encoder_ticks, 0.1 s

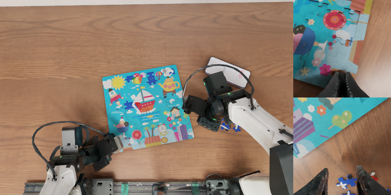R joints 17 89 44 -39 -6 -49, 240 -160 47, 7 12 -99, 91 -41 2, 34. L joints 2 55 4 -21 38 61, 138 157 20, 28 -60 -75, -90 -43 1, 0. Camera 27 30 890, 33 1 -95, 0 -100 -2
2246,3061,2548,1602,1983,1487,34,2073,2671,2097,1804,2484,2741,0

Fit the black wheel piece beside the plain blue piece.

2179,3017,2504,1617,1943,1302,35,2077,2682,2089,1788,2457,2748,0
